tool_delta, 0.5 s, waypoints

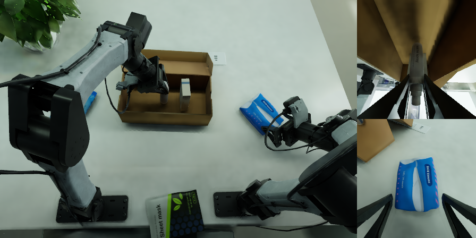R 355 644 261, -41 70 59, 82 1 57, 97. L -15 586 344, 52 85 -3, -1 4 100, 27. Camera 699, 5 92 38, 100 -5 0

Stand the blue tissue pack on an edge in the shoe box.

R489501513502499500501 L511505520498499502494
